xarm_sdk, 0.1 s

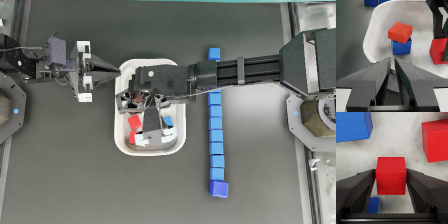R 18 26 32, 0 0 -100, -23 97 0, 29. L 97 118 75, 10 -97 -24, -99 -11 1, 0. Camera -137 -4 677, 21 -3 -98, 1 -100 4
right.set_servo_cartesian([18.3, 26.1, 32.2, -179.8, 0.0, -166.6])
right.set_gripper_position(440)
left.set_servo_cartesian([96.9, 117.7, 75.3, 178.5, -76.2, -82.3])
left.set_gripper_position(0)

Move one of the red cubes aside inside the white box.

right.set_servo_cartesian([19.3, 23.0, 27.0, -179.4, -0.1, -166.7])
right.set_gripper_position(700)
left.set_servo_cartesian([94.8, 117.9, 70.3, 178.2, -75.0, -82.5])
